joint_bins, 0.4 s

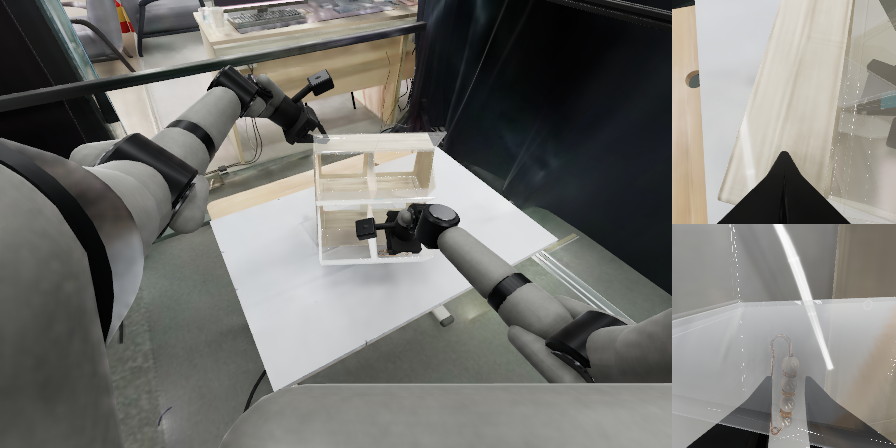R joints -14 12 -27 -84 -62 21 -69, 584 -79 30, 23 15 -96, 97 5 24, 21. L joints -51 13 -21 -49 -3 13 -70, 698 84 263, 22 -69 -69, -96 -27 -3, 0. Torso joints 615. Base. Camera 63 60 655, 69 0 -72, 0 -100 0

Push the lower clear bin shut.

143 154 120 67 127 148 130 61 128 128 128 128 128 128 128 0 128 128 128 128
